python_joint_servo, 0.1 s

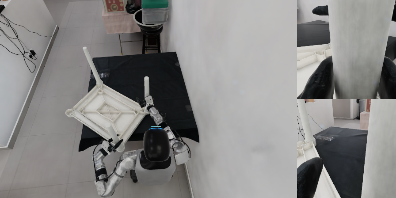R joints -57 2 14 31 12 14 -2, 465 53 197, 89 45 -4, 45 -89 0, 74. L joints 39 38 27 -13 -53 -18 -66, 158 220 184, 70 -72 -1, -72 -70 2, 37. Camera -186 40 1159, 55 -2 -84, -5 -100 -1
right.servo_j([-0.987, 0.032, 0.241, 0.542, 0.211, 0.237, -0.038])
right.gripper.move(0.074)
left.servo_j([0.677, 0.672, 0.465, -0.222, -0.928, -0.310, -1.156])
left.gripper.move(0.037)

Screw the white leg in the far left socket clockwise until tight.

right.servo_j([-0.696, -0.056, 0.292, -0.015, 0.223, 0.490, -0.083])
right.gripper.move(0.075)
left.servo_j([0.643, 0.692, 0.441, -0.222, -0.932, -0.311, -1.198])
left.gripper.move(0.000)
